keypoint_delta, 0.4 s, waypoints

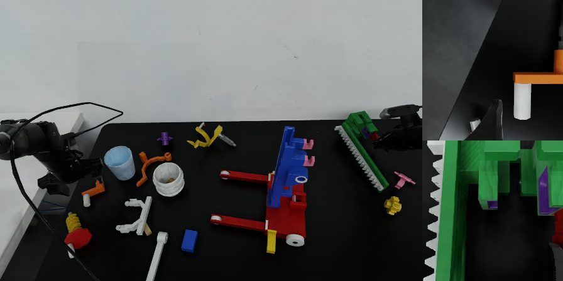R 474 592 521, -13 80 58, 98 0 21, 9. L -357 562 382, -3 98 17, 92 -4 40, 78. Camera 635, -3 73 68, 100 4 0

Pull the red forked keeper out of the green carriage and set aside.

R502501496509499501491499497 L500500500504500502496500498
